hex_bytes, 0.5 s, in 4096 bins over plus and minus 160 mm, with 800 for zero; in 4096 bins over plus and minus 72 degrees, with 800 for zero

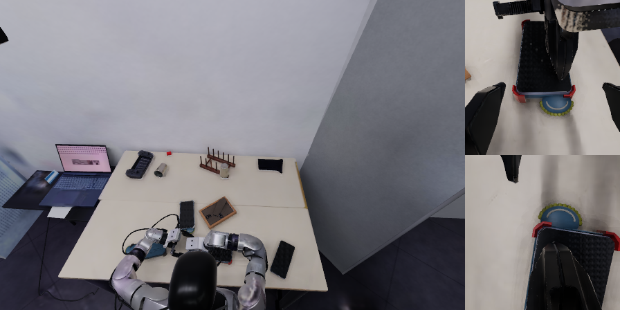R -126 990 334, -41 91 -5, -7 2 100, 0. L -176 954 354, 90 43 -10, -10 -1 -99, 82. Camera 1036, 2 71 70, 100 -2 0

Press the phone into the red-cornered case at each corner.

77B7F98B58057F2805FFF800800800800800800000
